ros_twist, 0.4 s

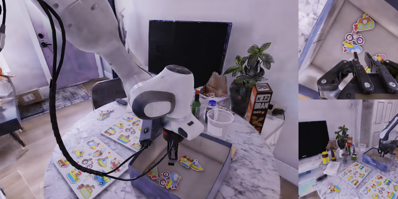R 510 -186 112, -2 6 -100, 83 55 2, 23. Camera 147 -421 599, 66 58 -48, 64 -77 -6

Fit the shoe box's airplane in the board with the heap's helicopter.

twist: {linear: {x: -0.009, y: -0.024, z: -0.057}, angular: {x: 0.01, y: 0.01, z: -0.01}}
gripper: {position: 0.023}
